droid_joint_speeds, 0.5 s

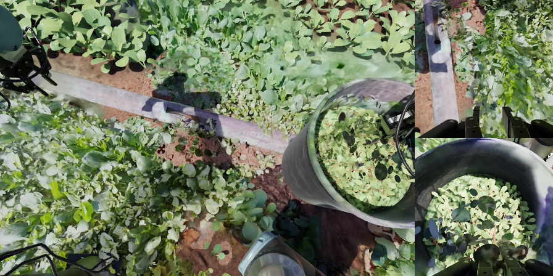R joints 53 -109 105 -87 -90 -53, 363 -416 692, 0 0 -100, -27 96 0, 13. L joints 94 -80 93 -98 -99 -61, 529 430 595, -7 -16 -99, -91 42 0, 34. Camera 166 -50 1135, 37 3 -93, 3 -100 -2

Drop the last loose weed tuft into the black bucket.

[0.00, 0.00, 0.00, 0.00, 0.00, 0.00, 1.00, 0.00, 0.00, 0.00, 0.00, 0.00, 0.00, 0.62]
